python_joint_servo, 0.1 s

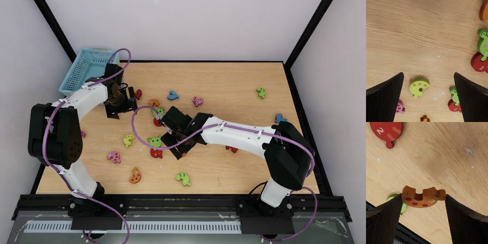R joints 57 100 69 -37 3 11, 204 1 84, 26 29 -92, 71 -71 -3, 62. L joints -9 103 72 -39 -1 -24, 369 239 82, 35 -2 -94, 24 -96 11, 76. Camera -119 -3 849, 50 0 -86, 0 -100 0
right.servo_j([0.990, 1.748, 1.206, -0.641, 0.046, 0.197])
right.gripper.move(0.062)
left.servo_j([-0.153, 1.800, 1.255, -0.673, -0.022, -0.412])
left.gripper.move(0.076)

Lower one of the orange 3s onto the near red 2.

right.servo_j([1.083, 1.791, 1.172, -0.499, 0.095, 0.229])
right.gripper.move(0.048)
left.servo_j([-0.107, 1.806, 1.249, -0.662, 0.000, -0.407])
left.gripper.move(0.077)
